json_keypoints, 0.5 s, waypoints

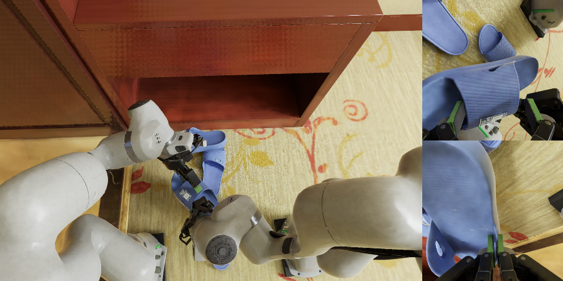R 103 89 168, 38 20 -90, -64 76 -11, 7. L 189 83 200, -51 -35 -78, -61 -49 62, 87. Camera -31 43 1086, 40 -4 -92, -11 -99 0
{"right": {"points": [56.9, 65.2, 276.3, 111.2, 78.6, 169.3, 94.1, 98.8, 166.5]}, "left": {"points": [250.5, 124.7, 294.2, 156.2, 56.1, 233.7, 221.2, 109.0, 167.1]}}

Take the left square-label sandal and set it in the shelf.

{"right": {"points": [56.4, 64.9, 276.0, 108.5, 80.7, 168.6, 95.6, 96.0, 166.5]}, "left": {"points": [235.8, 118.3, 277.4, 143.2, 49.4, 214.6, 209.1, 103.1, 149.6]}}
